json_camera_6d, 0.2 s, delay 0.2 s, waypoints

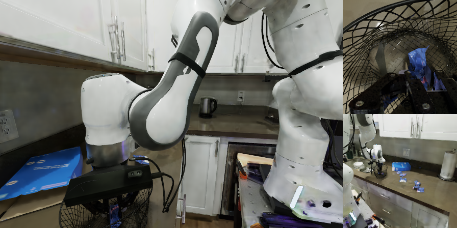R -142 258 349, -2 97 23, -94 6 -35, 22. Camera 365, 1 -97 -23
{"arm": {"position": [-0.142, 0.258, 0.349], "rotation": [0.352, 0.219, -0.910, -0.936, 0.064, -0.346], "gripper": 0.022}}

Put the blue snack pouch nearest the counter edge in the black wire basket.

{"arm": {"position": [-0.142, 0.259, 0.351], "rotation": [0.350, 0.222, -0.910, -0.937, 0.067, -0.343], "gripper": 0.063}}
